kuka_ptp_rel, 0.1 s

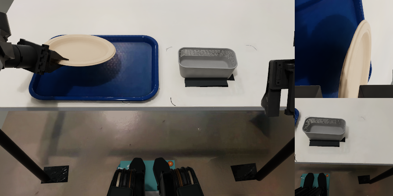R joints 0 73 71 -39 1 -1, 342 -250 214, 75 -1 -66, 1 -100 2, 73. L joints 13 129 111 -32 27 -62, 567 268 115, 66 -31 -68, 62 -29 73, 10. Camera 60 24 625, 59 0 -81, -1 -100 -1

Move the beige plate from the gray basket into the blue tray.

L: PTP_REL {A1 0.40, A2 0.59, A3 0.44, A4 -0.08, A5 0.22, A6 0.53}
L: GRIP(4.0)
